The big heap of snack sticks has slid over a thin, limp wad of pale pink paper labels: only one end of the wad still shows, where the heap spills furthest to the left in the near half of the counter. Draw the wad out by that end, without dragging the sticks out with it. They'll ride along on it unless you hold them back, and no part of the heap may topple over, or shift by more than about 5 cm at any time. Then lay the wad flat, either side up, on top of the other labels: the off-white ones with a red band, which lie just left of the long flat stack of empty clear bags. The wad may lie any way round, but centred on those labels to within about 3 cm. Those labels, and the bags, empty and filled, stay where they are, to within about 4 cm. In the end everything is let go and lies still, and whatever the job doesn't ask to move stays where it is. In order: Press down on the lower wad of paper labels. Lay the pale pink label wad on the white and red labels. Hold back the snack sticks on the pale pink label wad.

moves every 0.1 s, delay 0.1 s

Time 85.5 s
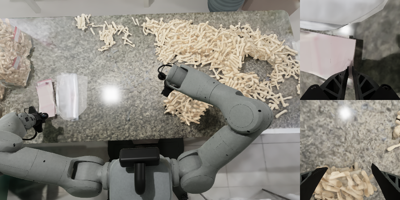C576 R523739326491598517548490587082e571627266 L341762285492597525532526409009e383634241

hold
hold
L500499501500500500521
L500499500500500500521
L500500500500500500516
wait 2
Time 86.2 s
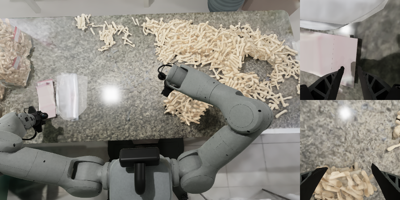C576 R523739326491598517548490587082e571627266 L340761285491597525532526409028e384634241

hold
hold
L501494498
L501488496
L501485496
L501485496
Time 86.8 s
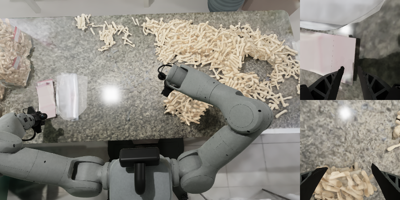C576 R523739326491598517548490587082e571627266 L341759284491597525532526409028e385632240

L501485496
L501485496
L501485496
L501488497
L500488497
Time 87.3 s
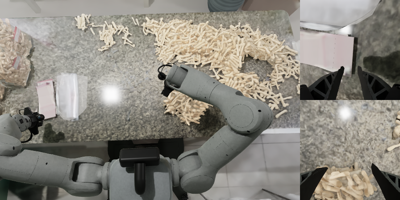C576 R523739326491598517548490587082e571627266 L341752282491597525532526409028e388626238

L501486496
L501485496
L501485496
L501485495
L501485495
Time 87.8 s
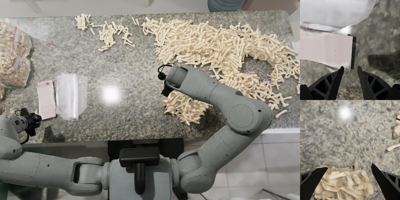C576 R523739326491598517548490587082e571627266 L342746279492597524532526409028e392622237

L501485496
L501487497
L500493499
L500498500
hold
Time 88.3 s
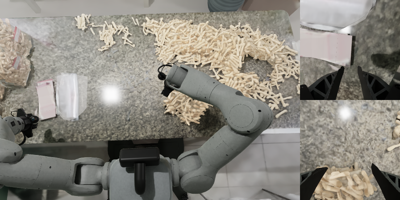C576 R523739326491598517548490587082e571627266 L342740278491597525532526409028e395619235

hold
hold
hold
hold
hold
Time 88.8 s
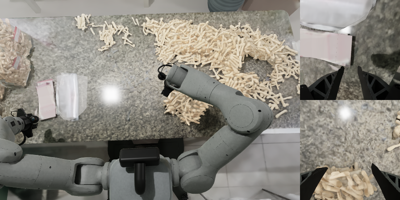C576 R523739326491598517548490587082e571627266 L342740278491597525532526409028e395619235

hold
hold
hold
hold
hold
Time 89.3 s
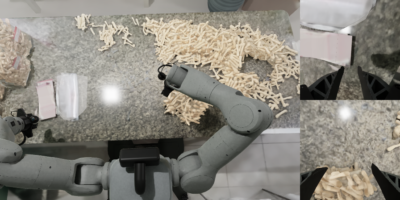C576 R523739326491598517548490587082e571627266 L342740278491597525532526409028e395619235

hold
hold
hold
hold
hold
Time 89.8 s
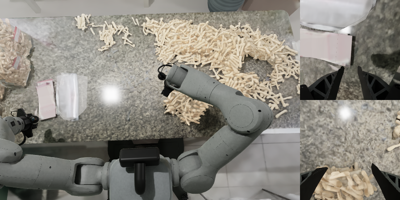C576 R523739326491598517548490587082e571627266 L342740278491597525532526409028e395619235

done
